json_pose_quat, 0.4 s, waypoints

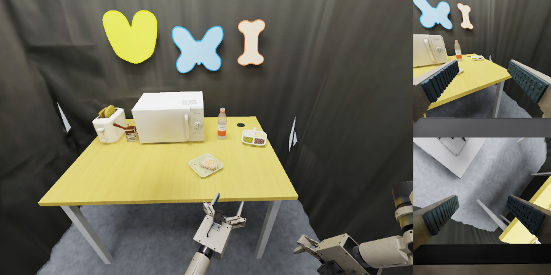R 289 -275 91, 26 22 -94, 72 60 34, 76. L 454 -68 174, 90 -44 -2, -44 -90 0, 76. Base. Head 0 34. Camera 71 3 684, 83 1 -56, 0 -100 -2
{"right": {"position": [0.289, -0.275, 0.091], "rotation": [0.073, 0.420, 0.891, 0.157], "gripper": 0.076}, "left": {"position": [0.454, -0.068, 0.174], "rotation": [0.159, 0.696, -0.163, 0.681], "gripper": 0.076}, "base": [0.000, 0.000, 0.000], "head": [0.000, 0.587]}

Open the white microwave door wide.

{"right": {"position": [0.290, -0.275, 0.091]}, "base": [0.017, 0.010, -0.002], "head": [0.000, 0.588]}
